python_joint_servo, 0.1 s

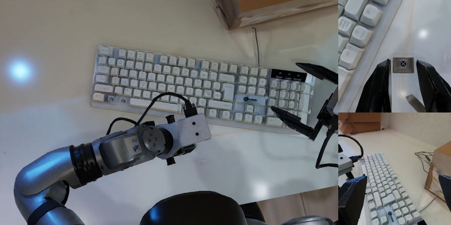R joints 4 -29 -41 -23 29 26 75, 236 -202 178, 65 75 -14, 76 -65 6, 80. L joints -62 41 -69 -24 -55 58 -4, 202 -33 13, 6 -57 -82, -99 -11 0, 28. Camera 107 27 953, 16 -3 -99, -18 -98 0
right.servo_j([0.077, -0.507, -0.718, -0.407, 0.507, 0.453, 1.305])
right.gripper.move(0.080)
left.servo_j([-1.074, 0.723, -1.204, -0.410, -0.966, 1.013, -0.063])
left.gripper.move(0.028)

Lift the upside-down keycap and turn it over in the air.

right.servo_j([0.039, -0.486, -0.636, -0.342, 0.530, 0.322, 1.306])
left.servo_j([-1.076, 0.719, -1.208, -0.404, -0.965, 1.018, -0.064])
left.gripper.move(0.012)
